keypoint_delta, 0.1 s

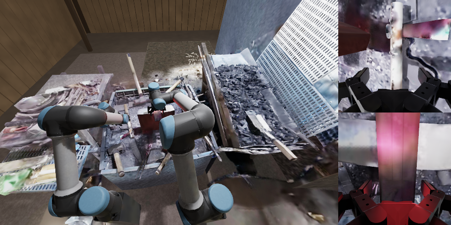R -115 850 726, 0 100 0, 98 0 20, 85. L -432 1011 763, 34 93 13, -87 36 -33, 85. Camera 1118, -1 75 66, 100 2 0

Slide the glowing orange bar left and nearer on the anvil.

R502511500500500499500500499 L500500500496502498503498501
